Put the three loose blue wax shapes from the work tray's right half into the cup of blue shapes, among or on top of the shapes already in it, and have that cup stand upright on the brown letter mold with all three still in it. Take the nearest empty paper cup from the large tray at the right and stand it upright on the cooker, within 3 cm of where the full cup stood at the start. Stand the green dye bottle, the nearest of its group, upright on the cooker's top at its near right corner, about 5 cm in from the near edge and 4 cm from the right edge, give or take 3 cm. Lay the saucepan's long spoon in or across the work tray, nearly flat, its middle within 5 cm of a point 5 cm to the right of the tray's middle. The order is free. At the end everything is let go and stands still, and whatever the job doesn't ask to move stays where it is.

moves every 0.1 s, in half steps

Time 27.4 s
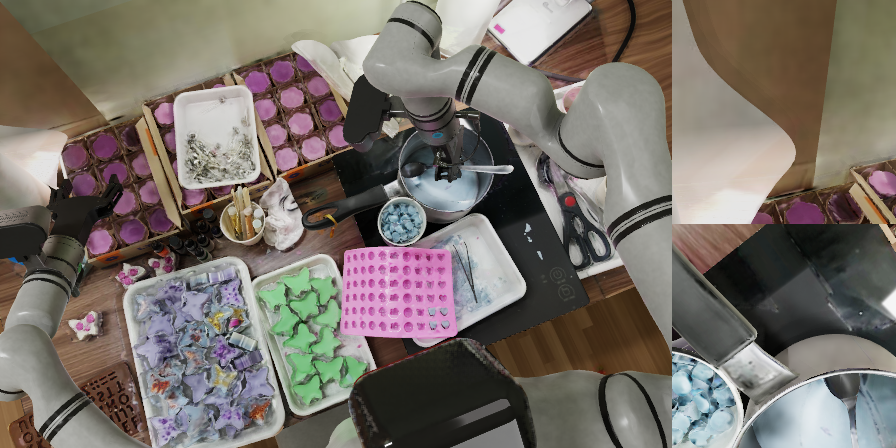C576 R543719322534594491526501597009e559635303 L403722318494558581600497509066e446679213

R500428506
R498438506
R499452504
R499474502
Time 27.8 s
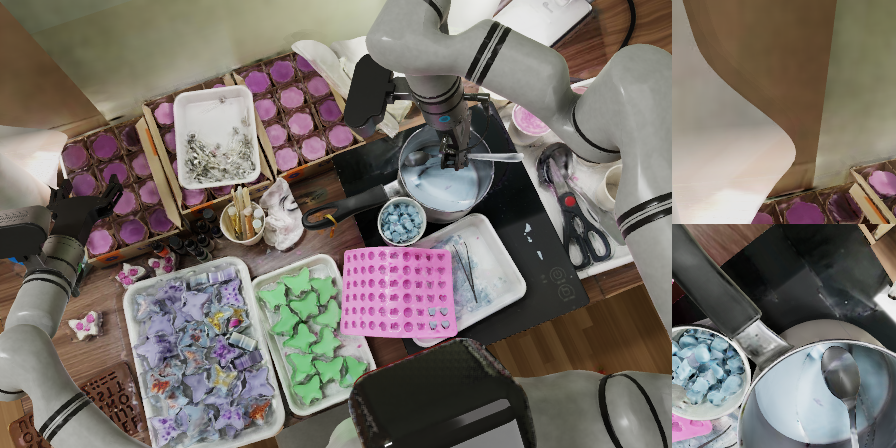C576 R543709323534594491526500597009e560630305 L403722318494558581600497509066e446679213

R497490503
R497498501
hold
hold
R506480477505510510492
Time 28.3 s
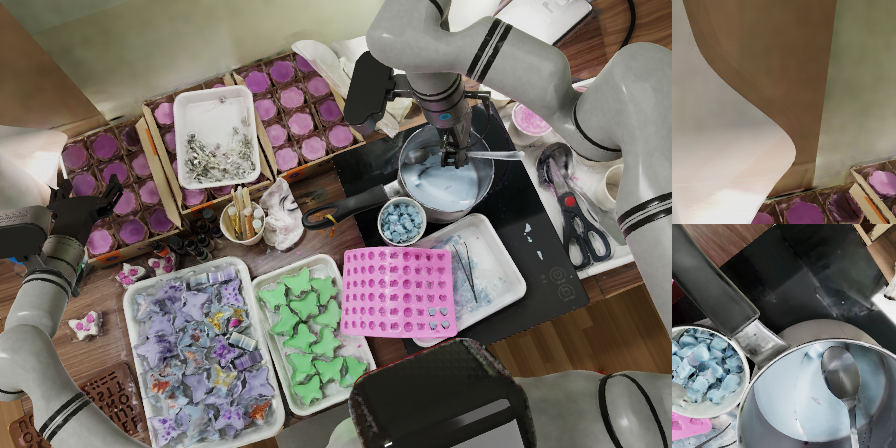C576 R543708323534594491526500597009e560629305 L403722318494558581600497509066e446679213

R514460454508522520492
R540466427508540520492
R551482410509556516492
R554500396505560510492e613502487
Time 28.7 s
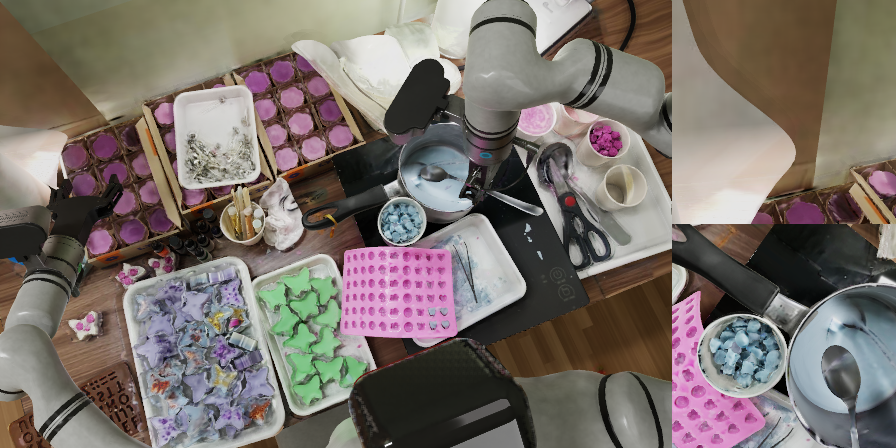C576 R548702305516598490558499582009e584632305 L403722318494558581600497509066e446679213

R551510397504560506492e600494480
R546522400506560508492
R543534403509558510492
R532570433510544508492
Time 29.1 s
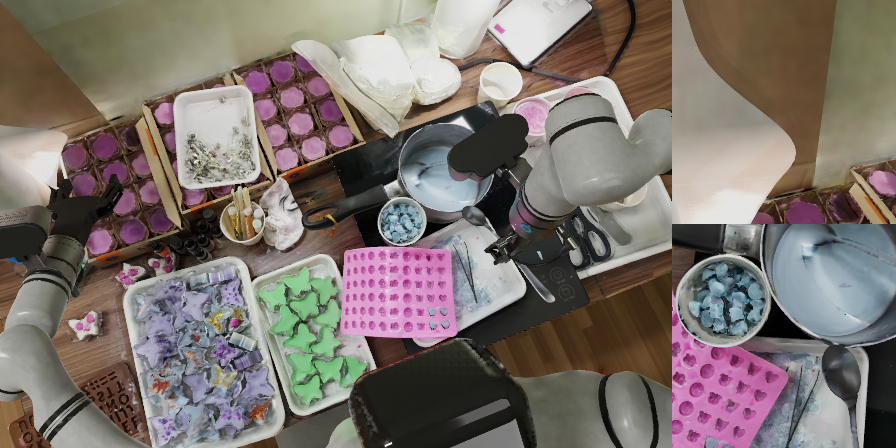C576 R557708286507599491587499550009e602635300 L403722318494558581600497509066e446679213

R517602464512528508492
R502600484510518508492
R495584490508510507492
R494560498508506507492
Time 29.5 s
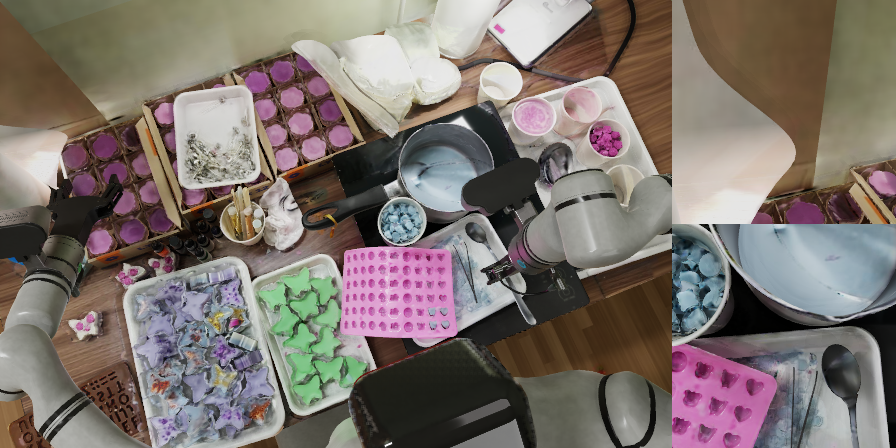C576 R559726283502600499592499539009e609647291 L403722318494558581600497509066e446679213

R497544497507502505492
R498536499507502505492
R496534499505502504492
R496520499
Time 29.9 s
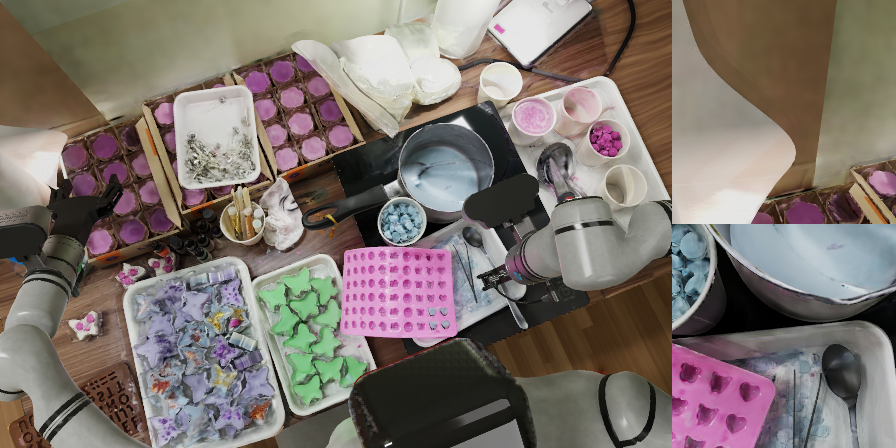C576 R559734283499600503593500538009e611652286 L403722318494558581600497509066e446679213

R496506499
Re503508492
hold
hold
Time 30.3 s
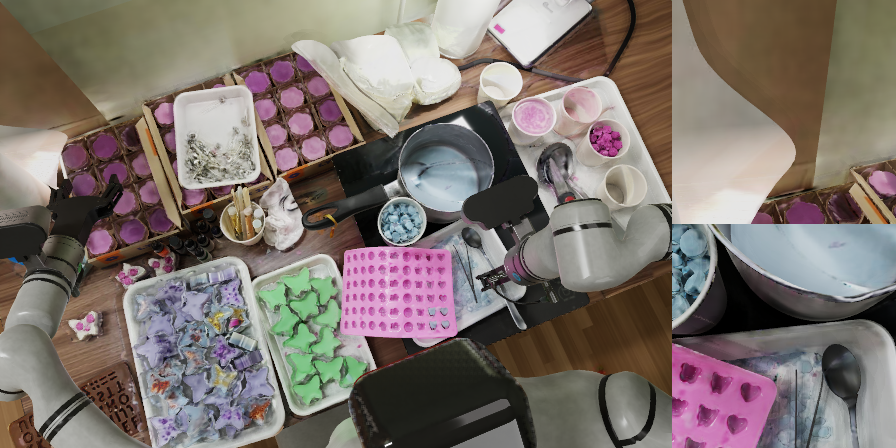C576 R559734282499600503593500537009e611653285 L403722318494558581600497509066e445678213

R497502501500498500514 L524482492493516502460
R497502501502498501514 L549464481485530505460
R499500502502500501511 L573442473480544510466
R501496498 L593438465473554512485
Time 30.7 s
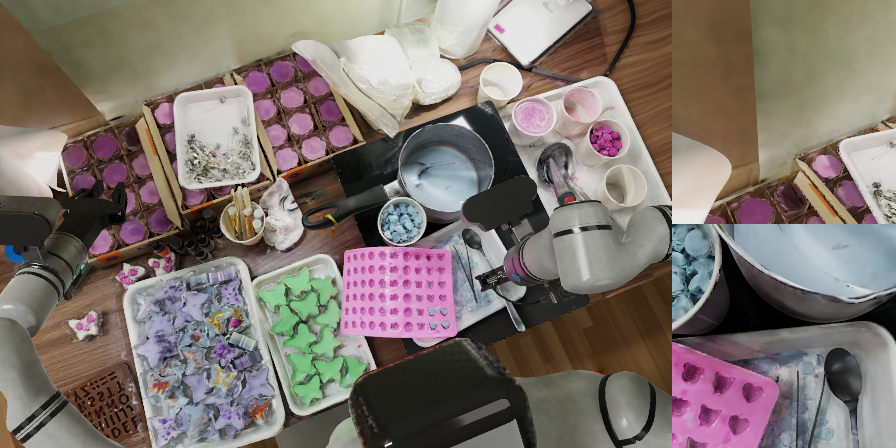C576 R558734283499600504592500538021e611654285 L413716314508565575599500490025e440676213

R504466499492500497500 L602440464474552514495
R509438503487500495500 L603446466476548515500
R548438527494500494500 L612462465478542514500
R585448541499500491500 L613464468482538515500
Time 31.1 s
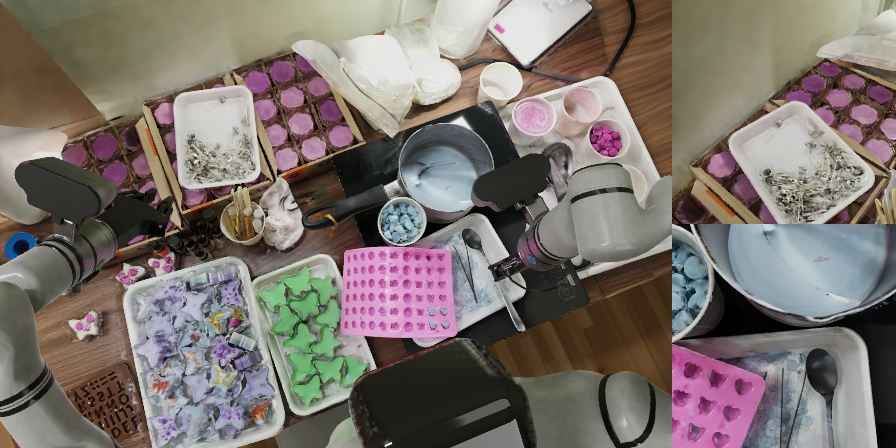C576 R563723285501600498592500539021e615645287 L438705306525580554589504454020e432669221

R614470551508504490500 L618478467484532516500
R621488555514506490500e583448427 L618486472486528516500
R628496553511506487500e571454425 L624496472486524516500
R626496553507506487500 L624498474490520516500e527490550
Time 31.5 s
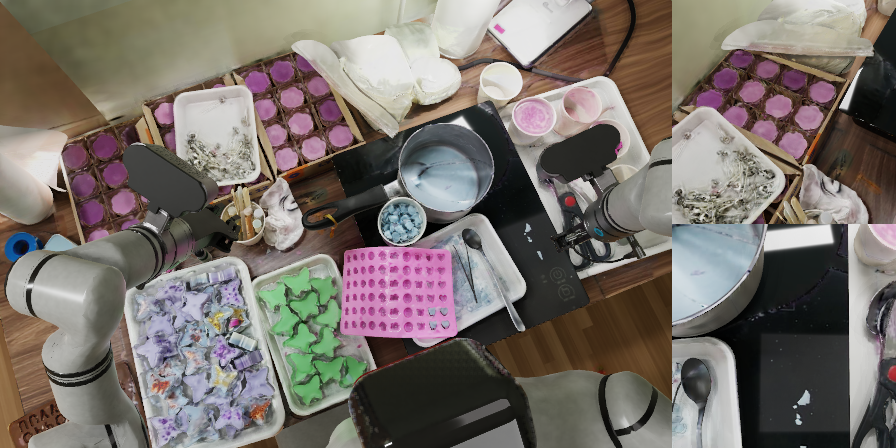C576 R584721295507600504592492538021e628635277 L459703300524588541579506440020e436667229

R622494551505506487500 L626498474492520516500e528484552
R621494549502504488500 L622500473490520516500
R598496541501504490500 L623498475490520516500
R579496534501506492500e510488478 L626498472492520516500
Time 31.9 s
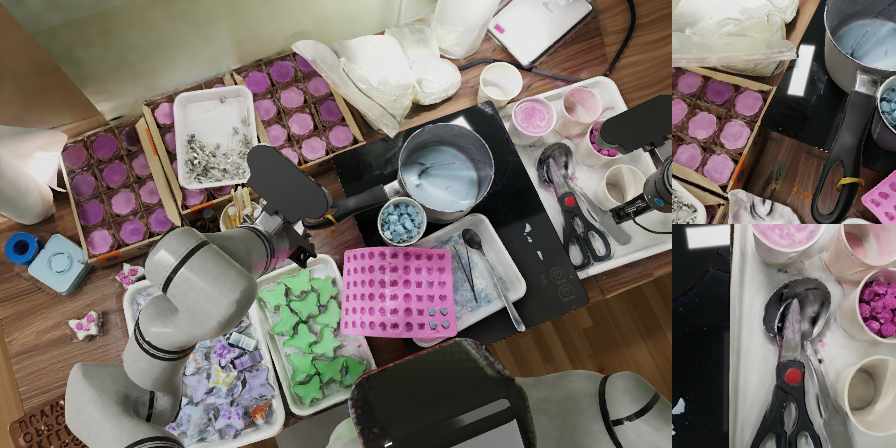C576 R608720306515599506592483537021e634626268 L487703293518594531569510429020e446663243

R538498518e504500489 L626498472492520516500e567456574
R512500502 L624498474490520516500e568444571
L600496480493520514500
L587496482494516511500
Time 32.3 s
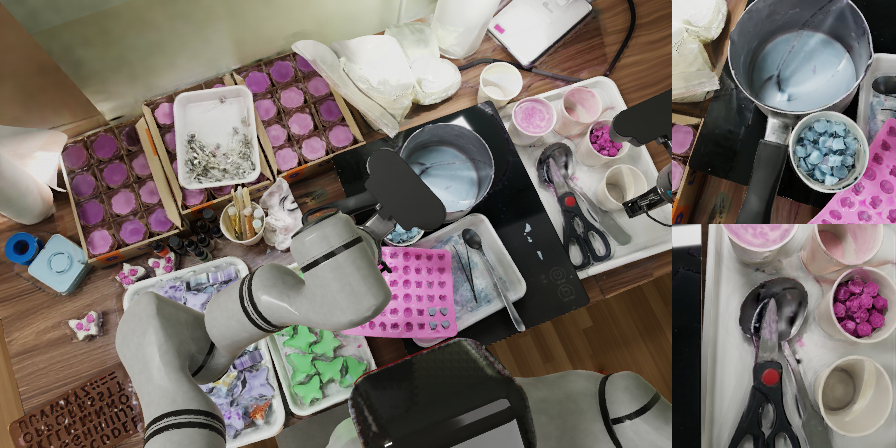C576 R611719307517598506592482535021e635626267 L509703289511597522560512421020e460655255

L549500488498508506500
L518500496e503484510
Le489488507
L497496503
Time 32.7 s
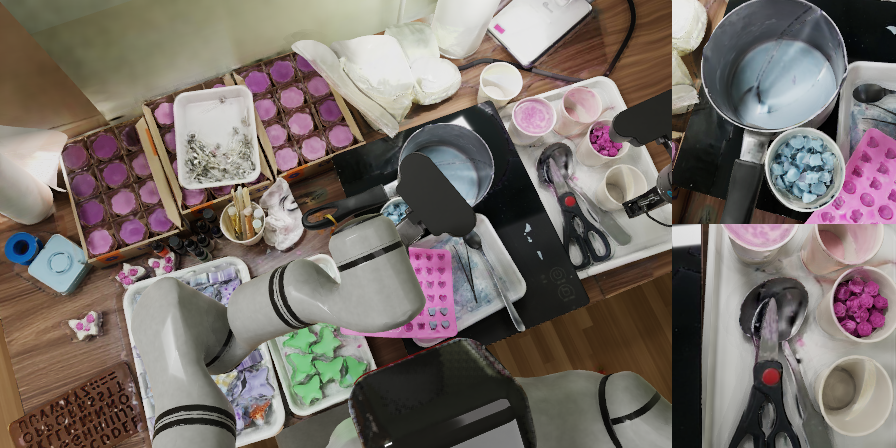C576 R611719307517598506592482535021e635626267 L514703287510597522557512419020e464652257

hold
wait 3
R492516516 L527518514
R482534532 L552538527
R471548545 L560552528
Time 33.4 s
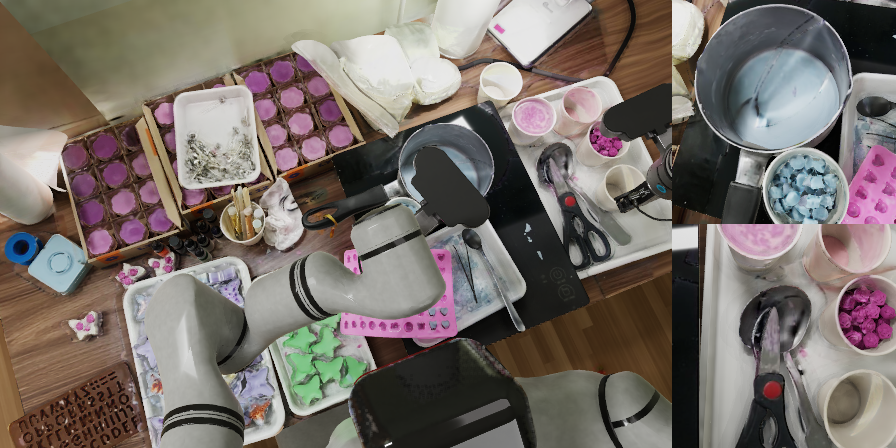C576 R610724311517598506592482535021e633630270 L519708291510597522558512419020e467652257

R468556550 L553560525e519488507
R476558538 L532558518e502486507
R487556525 L513548517
R499548510 L503528510
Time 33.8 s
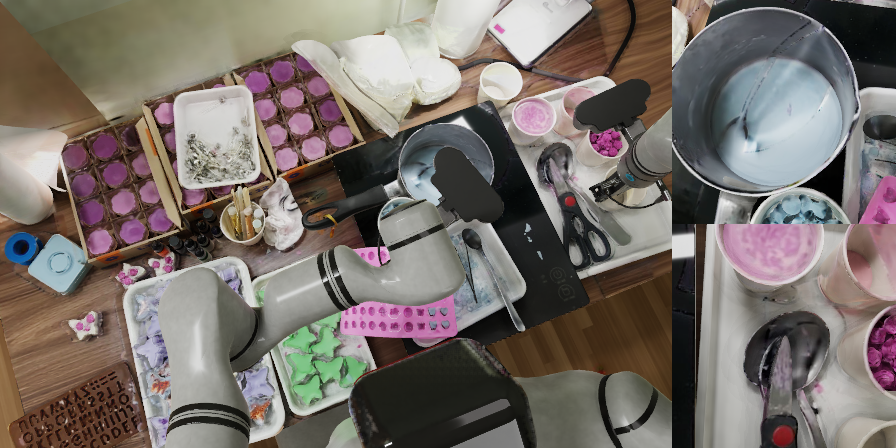C576 R607735318517598506592482535021e628639276 L525719295510597522557513419020e469651258

R500540506 L502510501
R501522503500500500479 L501502498498500499480e486472514
R500506500500500500479 L500502500498500499480e483466517
R500498500501500498489 L497496508502500501490
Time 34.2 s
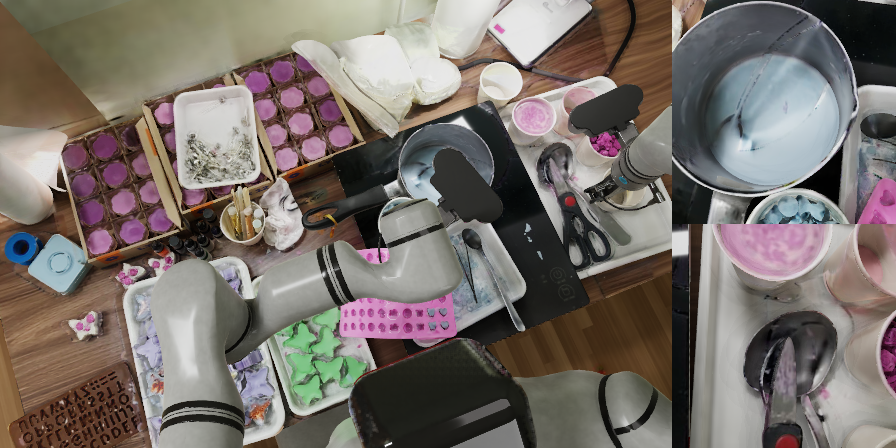C576 R607739318516598506592483535004e627641276 L525720294510597521558511419006e467648260

L499496504502500501495
R502498501 L500498500500502500495
L499498502500500500495e492474512
R501472503 L499466502e491454518
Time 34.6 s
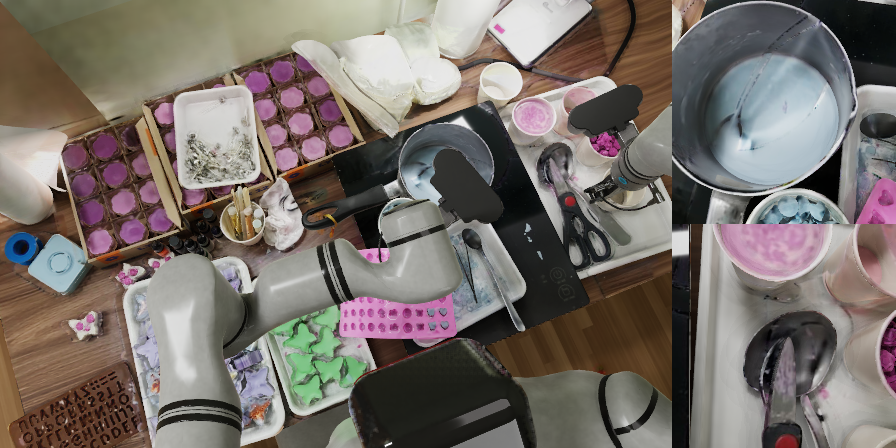C576 R607738318517598506592482536004e627640276 L525718294510597521558511419006e467644261

R501446503 L498432506
R502426505 L500426506
R506422502 L499434504
R508432503e510468497 L499462502
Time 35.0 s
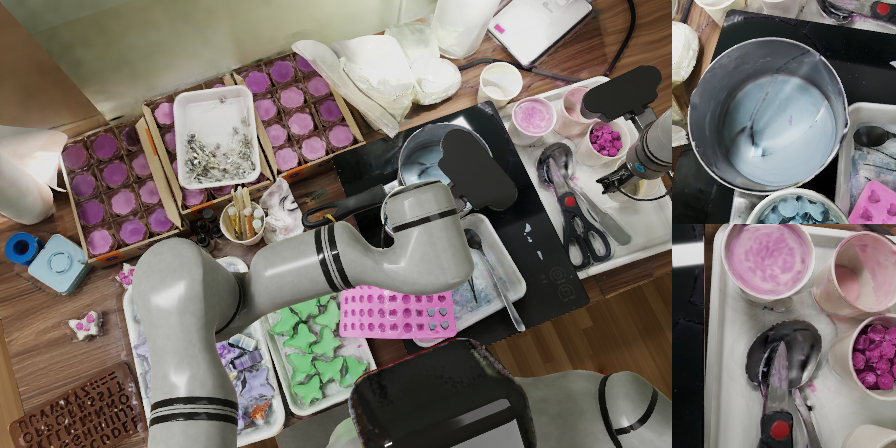C576 R606724318516598506592483536004e629633276 L525705295510597521558512419006e466636264

R508444503e508476496 L499488502
R505472498 L498500499e495486502
R504490499 Le495486502
L499498502
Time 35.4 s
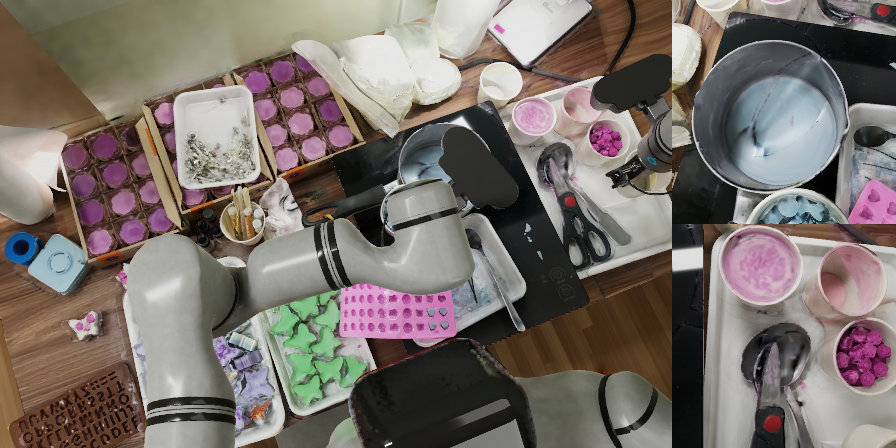C576 R607719318517598506592482535004e630631276 L525705295510597521558512419006e466634264

hold
hold
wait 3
R472476494 L460500486
R445454489 L421500470
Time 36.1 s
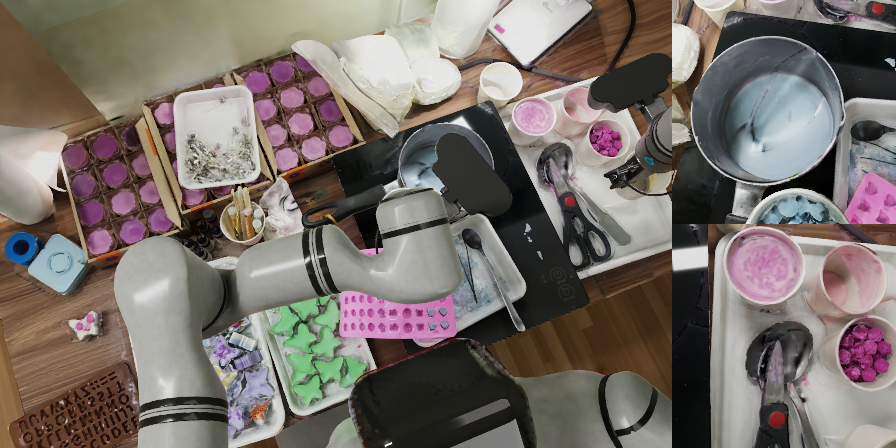C576 R603716317517598506592482534004e628630279 L521704292511597522556512418006e461635263

R414434487 L384502463499494502495
R402424483 L375502458500492500495
R387428484 L369504456499494502495
R381436482 L369502456499494502495
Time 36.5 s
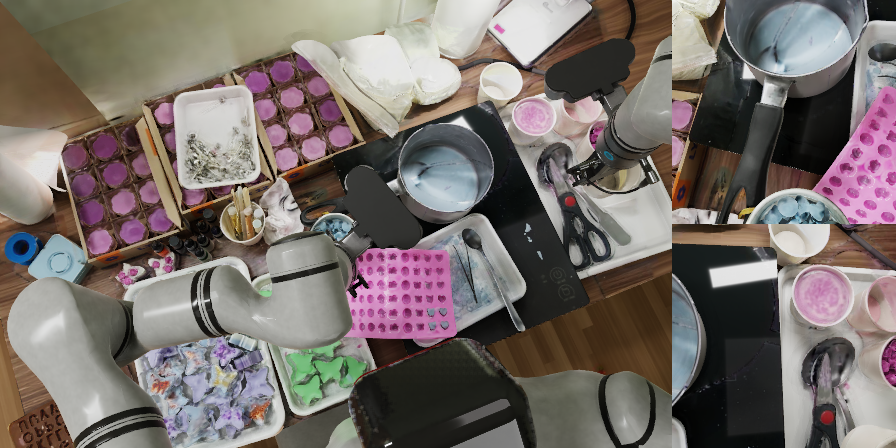C576 R584702313518598506593481533004e617627291 L497704283510597522558512420006e439638254

R373454476501494503497 L371500457500492500495
R368464477501494503497 L370502452498492499495e397518400
R363478473499494502497 L370506448497492501495e405516384
R361488472499494502497e367474547 L372508442497492501495
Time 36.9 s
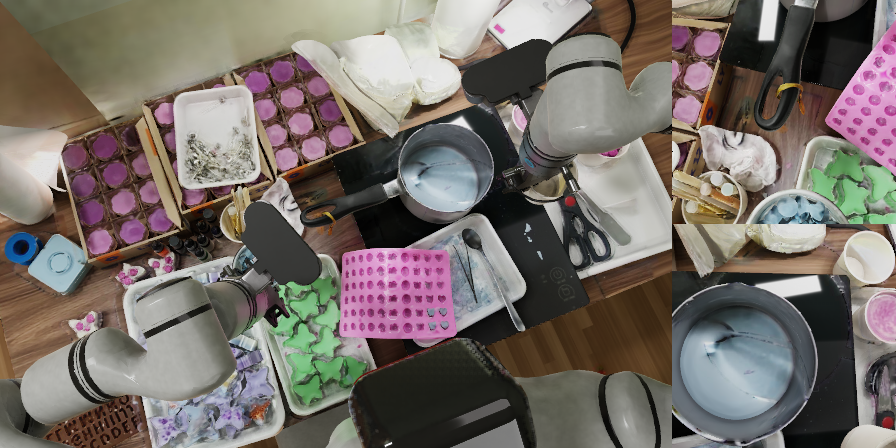C576 R558696308517598506593482533004e594625304 L472704274510597522560512421006e419640234

R360496470497494501497e367470529 L376508437497492501495
R361496474 L377508433497492501495
R360500470 L382512427498492499495
R363502467 L385512423498490499495
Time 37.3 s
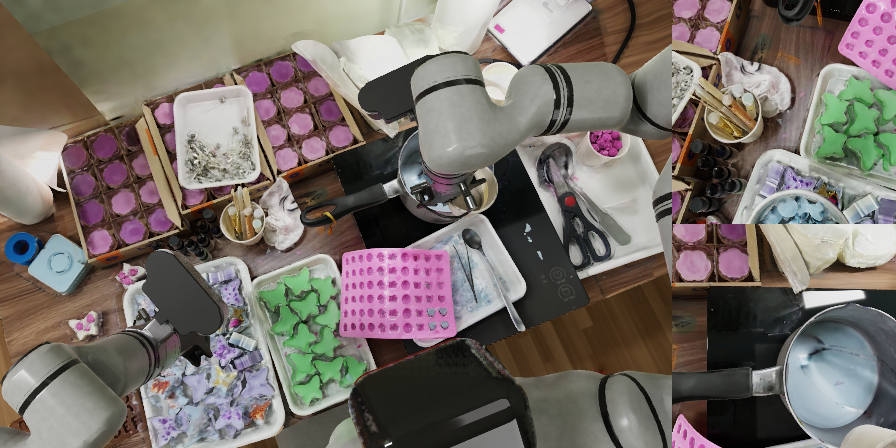C576 R534695304517598506592482534004e570622307 L451705263510597523561513422006e408638206

R377510470 L388516416497490501495
R393518473e397492468 L391516413497490501495
R436546482e440510479 L395518406496490499495
R470566489 L400518405496490499495e551488386
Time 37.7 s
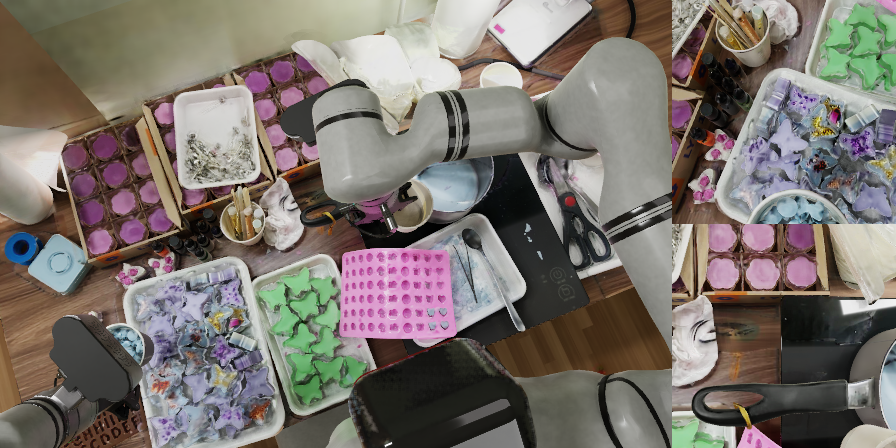C576 R513701299516598506592482535004e551623302 L426708245508597523563513424006e414632174

R495578496 L402518404496490499495e554496407
R499578496 L408520406499490497495
R499570496 L415534411499490497495
R499562496 L422546420499490497495
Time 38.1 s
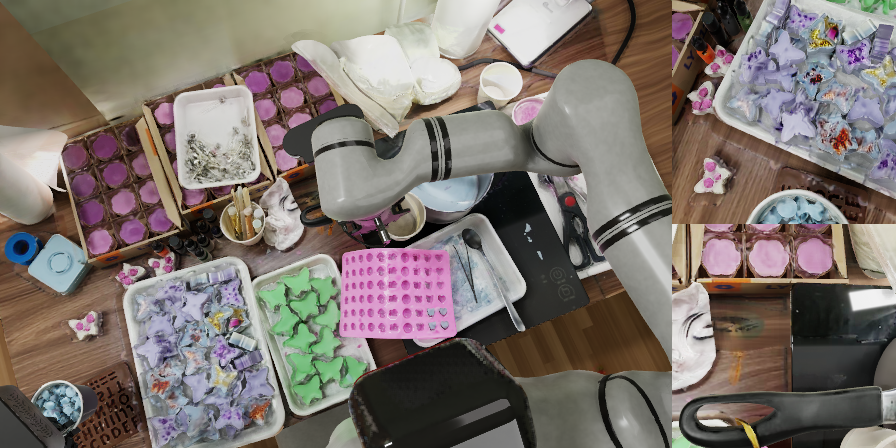C576 R513714299517598506592482535004e551630301 L409712229507597523566513426006e422632161

R499544496 L451568451501494498495
R499530496 L477586475
R499524497 L496578492
R501524498 L499558504
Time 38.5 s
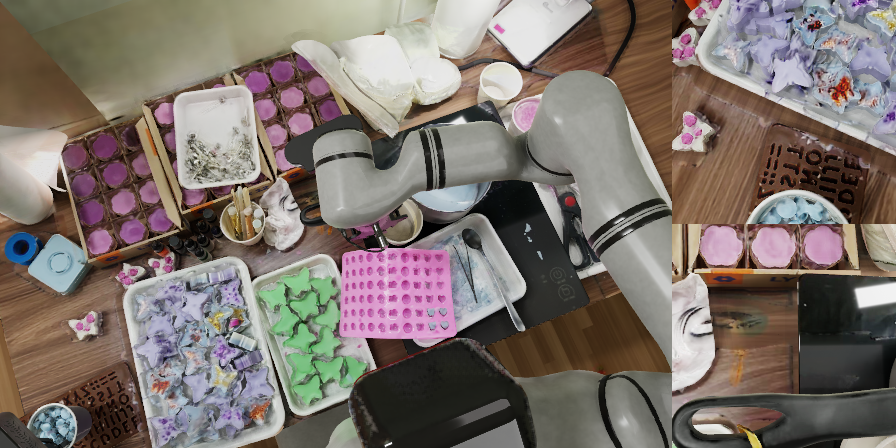C576 R513721299517598506592482535004e551634301 L402727221507597522568512427006e426639159

R501516498 L502538507
R499506497 L501526504
R498502499 L499520504
L501522503
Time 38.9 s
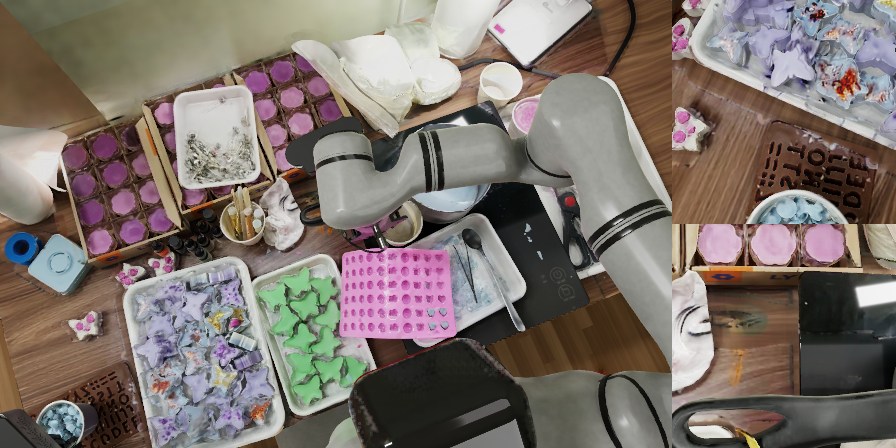C576 R513722299517598506592482535004e551635300 L402734221507597523568512427006e426643161

L501514503
L501504503
hold
hold
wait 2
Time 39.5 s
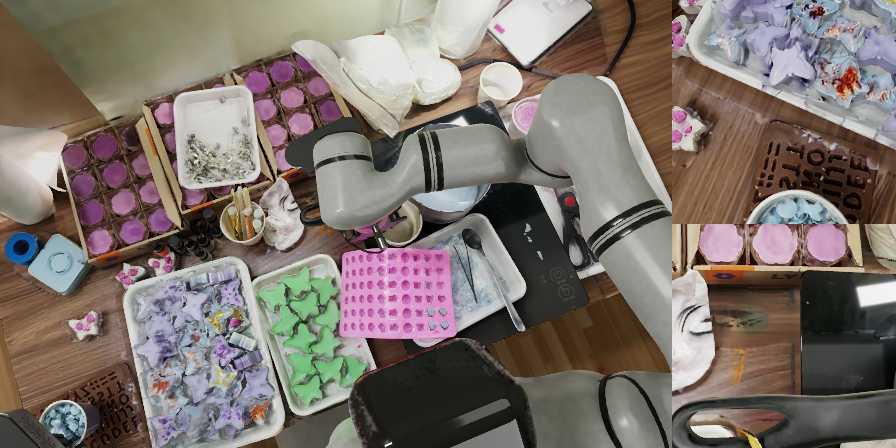C576 R513723299517598506592482535004e551635300 L402735221507597523568512427006e427644161

R500500500500500500517 L499500502500500500515
R500500500500500500517 L499500502500500500515
R500500500500500500513 L500498500500498500512
R500498500
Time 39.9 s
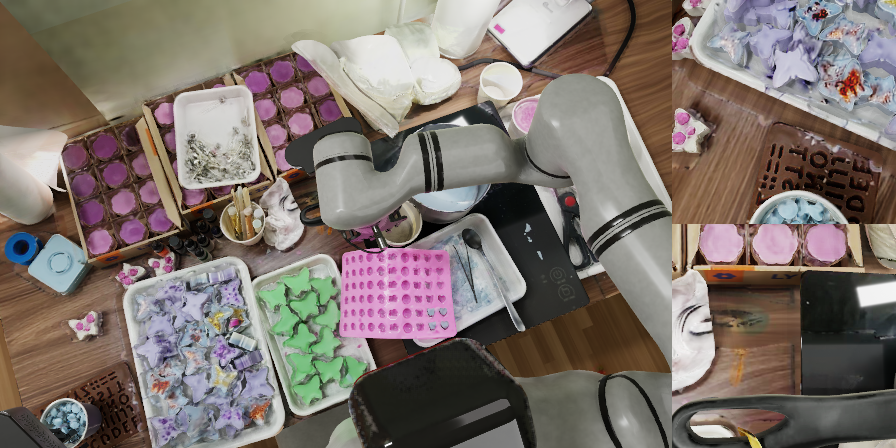C576 R513723299517598506592482535019e551634301 L402735222507597523568513428019e426643161

R500462500 L501470498
R500426500 L499444496
R524406517503500503500 L519438524501488496507
R551402531 L544448549503476492507
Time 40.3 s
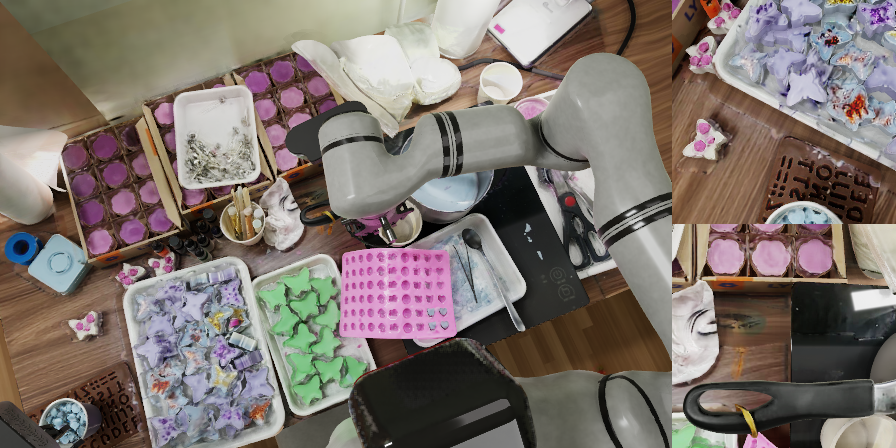C576 R514711298515599506592484537019e552629302 L403726224507597524572512432022e425640160

R590436553502502505500 L562476577505472491505
R613470565501502509500 L566502589508468490500
R630486571501504509500 L572514597510468491500
R624486569502504511500e656502491 L571512599510468491500
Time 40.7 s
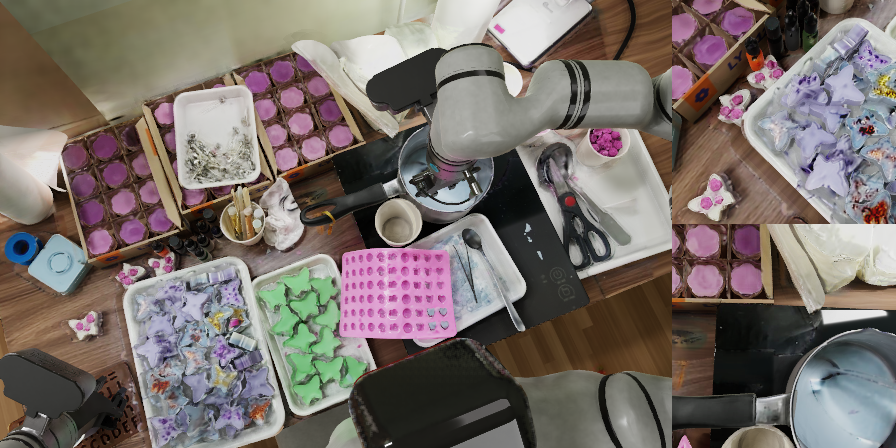C576 R536701311508599507592490538019e581623306 L419724244507595531589508456026e424647166

R627488568503506510500e649500474 L572512602510468491500
R632490565502506507500 L571512599510466491500
R628488564501506509500 L572512597510468491500
R627486562501506509500 L570510597510468489500e531580581
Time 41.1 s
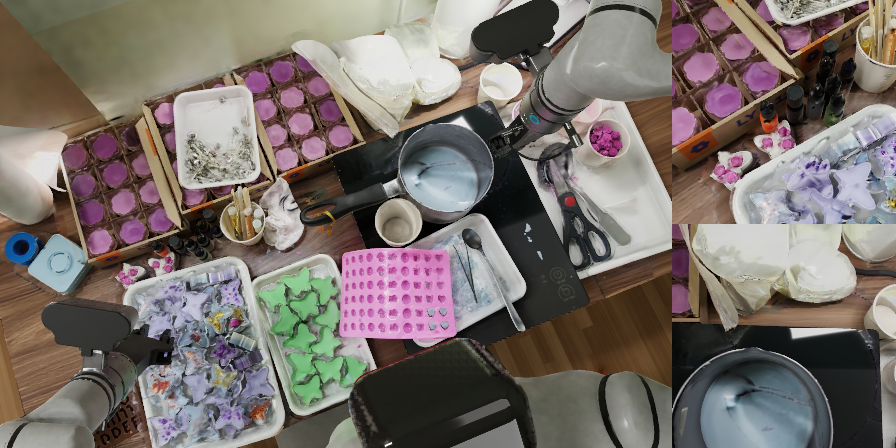C576 R560699325500600508592497539019e607622299 L432727264504592539598504481026e425660179

R611490552500506506500 L562508583508474490500e535568574
R591492543500506506500 L555508568505480491500
R548496521501504504500 L530504536503490497500
R520498505 L511502510
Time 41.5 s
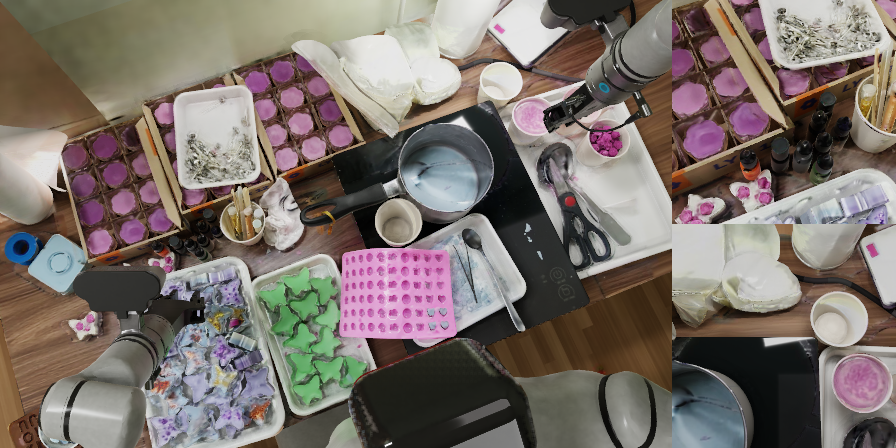C576 R574697332497600508593500536019e617620292 L440728275503590543600500493026e430669189

hold
L501502496
L501502496
L501504496
L501504498
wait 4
L503510516508486501500
L507518534518472502500
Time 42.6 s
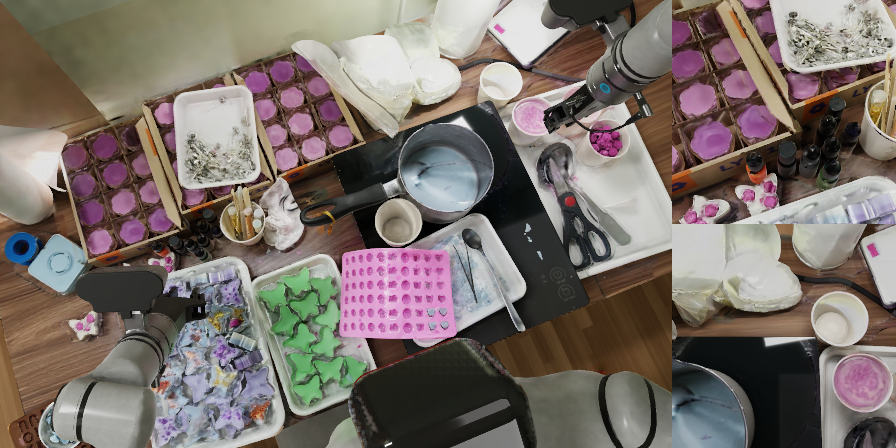C576 R574697332497600508593500536019e617620292 L440729276500590544600501497026e432671189

L516528550525460502500
L517534559529454502500
L514540556523466500500
L504544548515478499500e548518513
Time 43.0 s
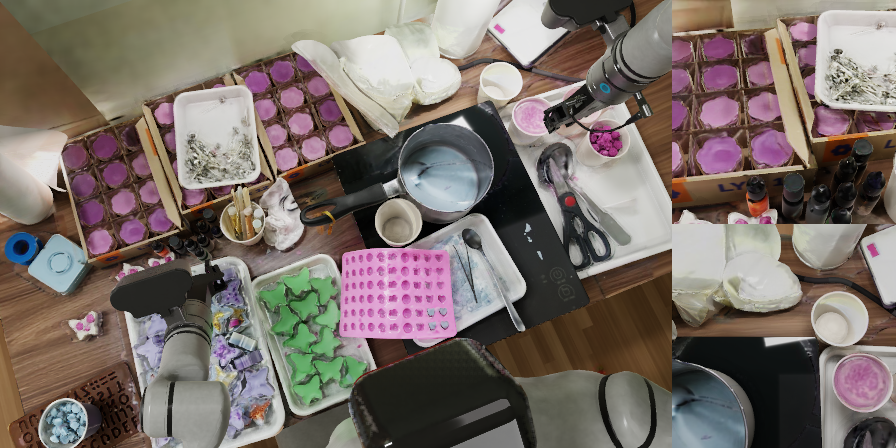C576 R574697332497600508593500536019e617620292 L442737288484580558596500526026e454681187

L497542539506488500500e515508522
L495536532
L496516522501498503480
L503502510501498503480e482496504
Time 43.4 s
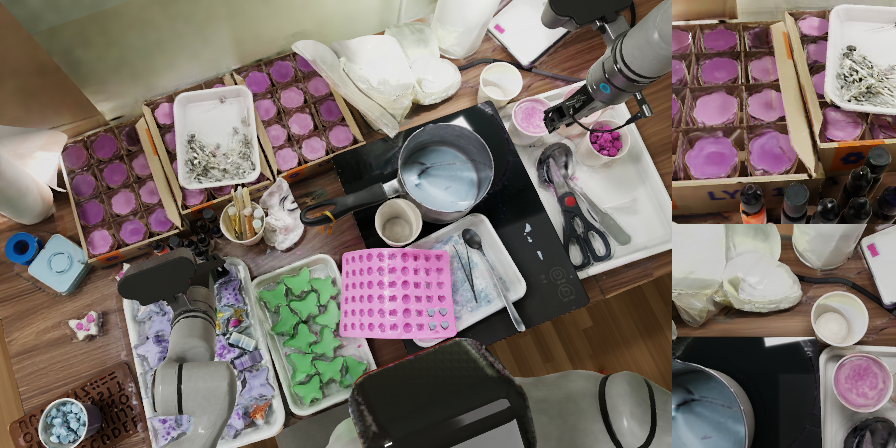C576 R574697332497600508593500536019e617620292 L442743293483579559596499529019e458682191

L501496503501498503488e470494500
L496498499501500504492
L496498499501498504492
L500498500501498504492e476494502
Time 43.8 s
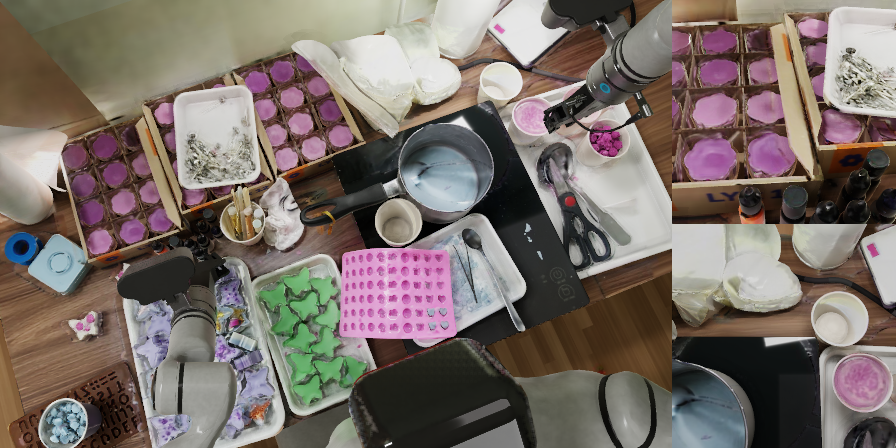C576 R574697332497600508593500536019e617620292 L442743293484579559596498529015e454681191

L500470500e462490506
L501442498e444484510
L494424498500502506490
L496422494
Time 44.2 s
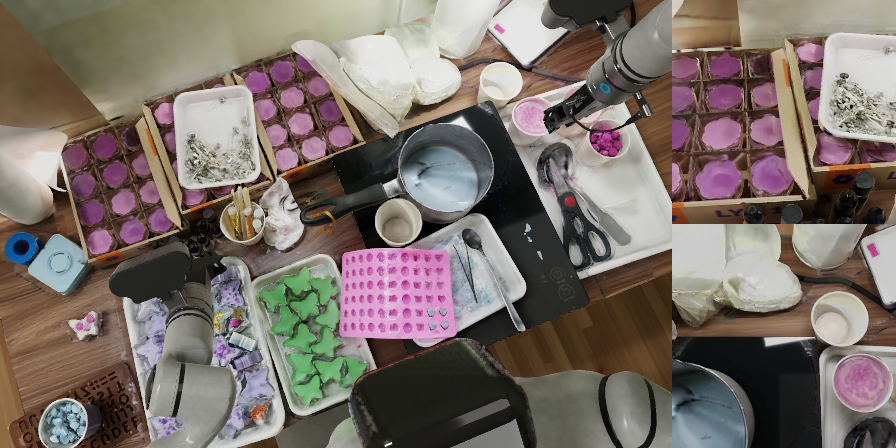C576 R574697332497600508593500536019e617620292 L442731293482579559596500530015e446679193

L499432497
L501444498
L499470497e471488515
L500490500e477490505
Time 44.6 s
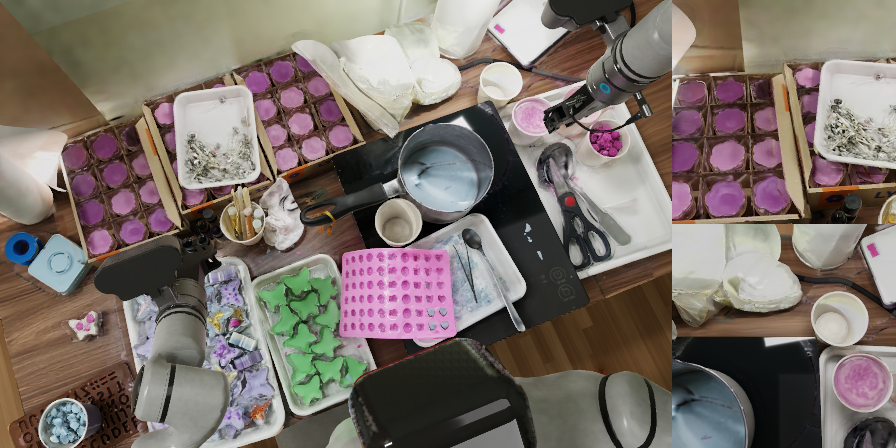C576 R574697332497600508593500536019e617620292 L442721293482579559595499530015e442678197

hold
hold
hold
L522490493500518500490
L543480486500538500490
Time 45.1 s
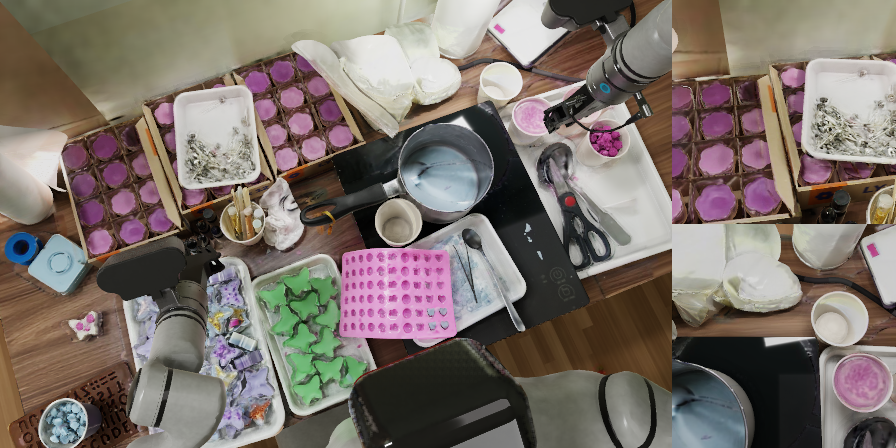C576 R574697332497600508593500536019e617620292 L444720292485579560597500524015e440677197

L561474477499554497490
L572470470498564495490
L587468469499568496490
L597468472501568498490
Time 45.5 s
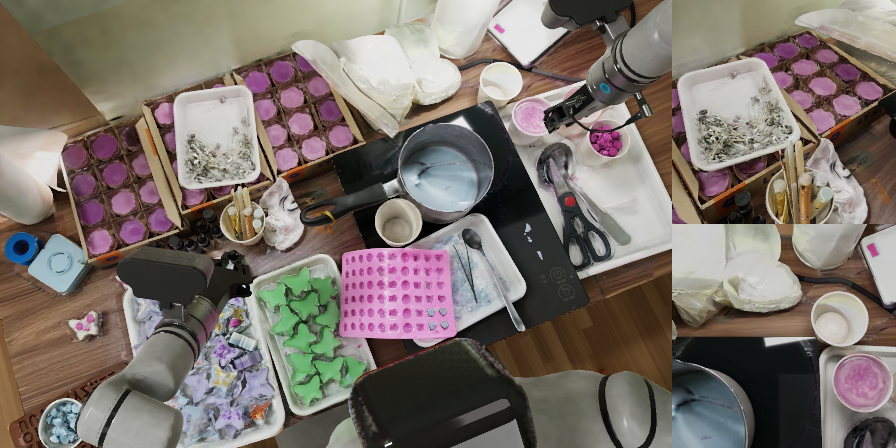C576 R574697332497600508593500536019e617620292 L460715287515579559598497479015e426666192

L614472477501564498490
L624476480500560500490
L634484488500552500490
L635490495502542501490
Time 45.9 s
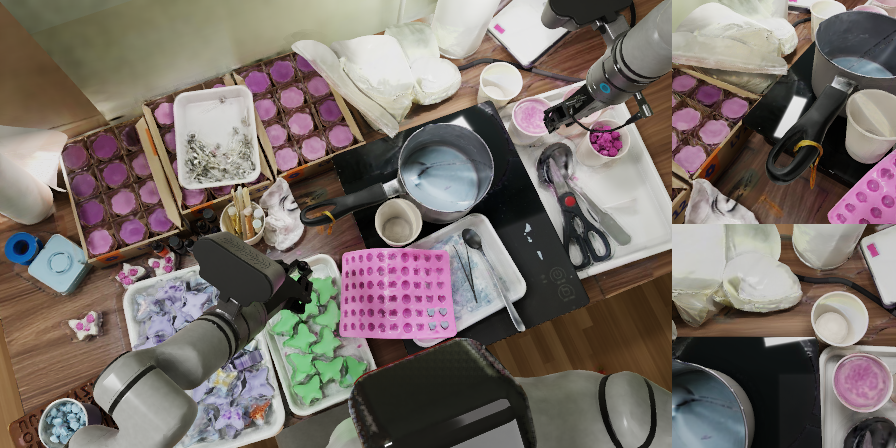C576 R574697332497600508593500536019e617620292 L488710282540580546578497438015e423663207

L640494499504534501490e558540599
L642494501506528502490e577544595
L646494501504530499490
L647494499503532499490
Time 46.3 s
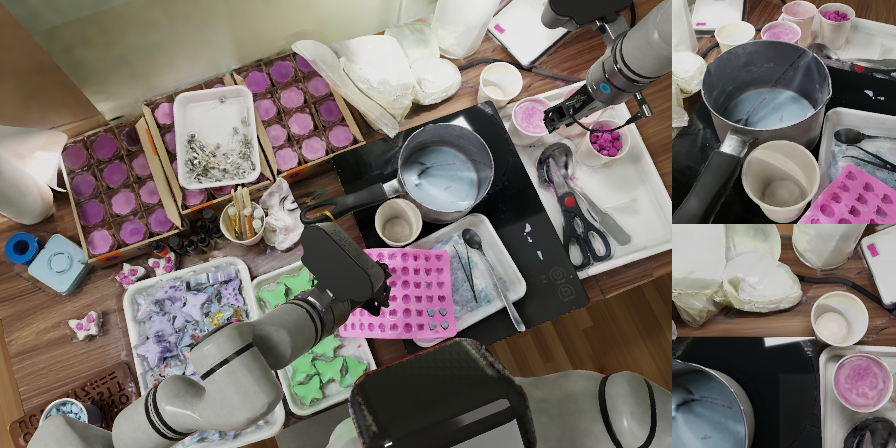C576 R574697332497600508593500536019e617620292 L516710282547580538563500422015e436669226

L645496498503532499490
L647496497503534499490
L646494496501534498490
L647494492501534498490e582462580
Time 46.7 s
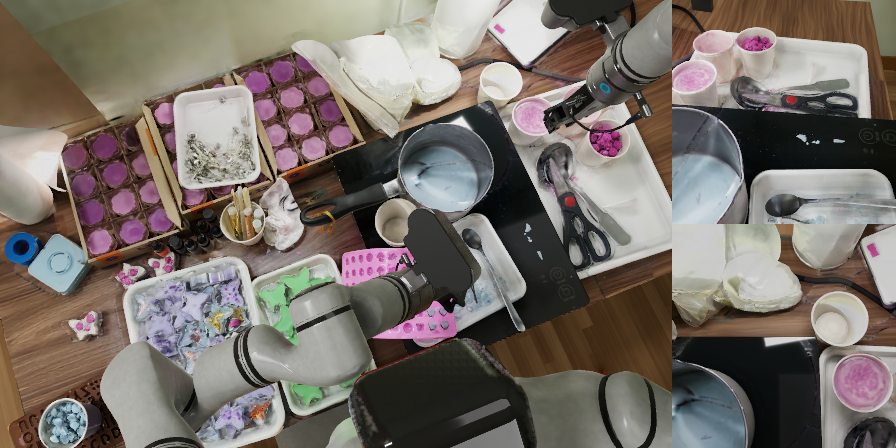C576 R574697332497600508593500536019e617620292 L544711282554580527544500410015e454667242

L648494490501532496490e584450576
L645496492501534498490
L633508490501530498490
L625520487499524497490
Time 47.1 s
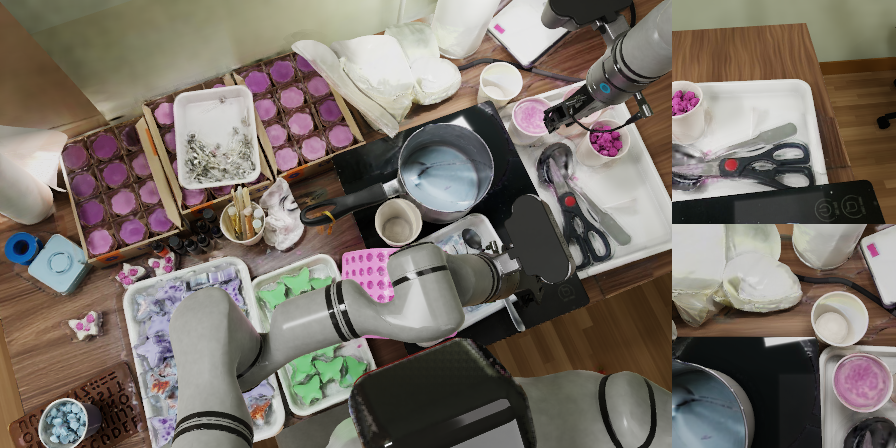C576 R574697332497600508593500536019e617620292 L568712282559579516526500404015e469659253

L586546492500516500490e559436538
L553558500503508499490
L524548504
L516530502e520476509
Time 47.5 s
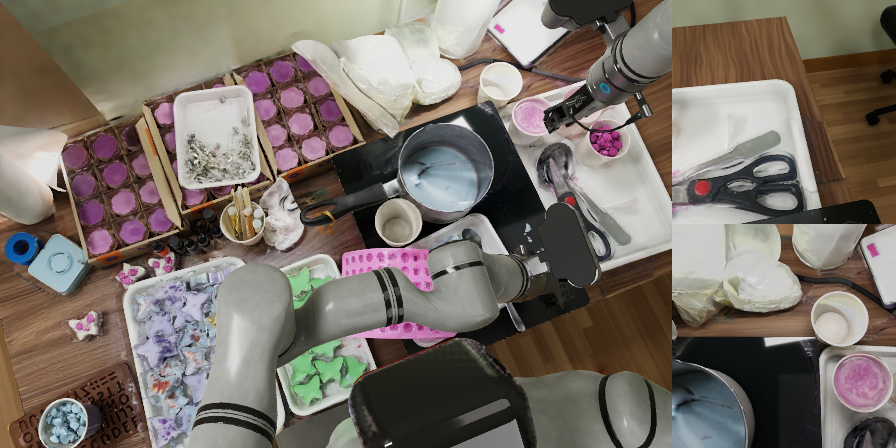C576 R574697332497600508593500536019e617620292 L581723281560579512519500402015e479649258

L511522498e516478508
L505518504
L503508503
L503504497
